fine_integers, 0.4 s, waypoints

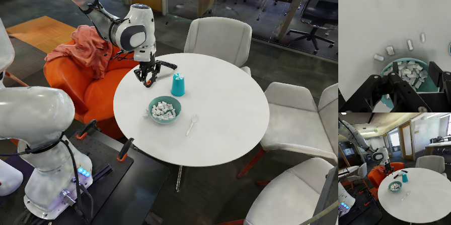R 510 -18 172, 0 0 -100, 91 -42 0, 50. Camera -67 -420 756, 58 29 -76, 45 -89 0
50987,-1846,17208,26425,16944,60,5048

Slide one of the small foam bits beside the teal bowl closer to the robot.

51215,-2023,17117,26409,16933,-31,4975
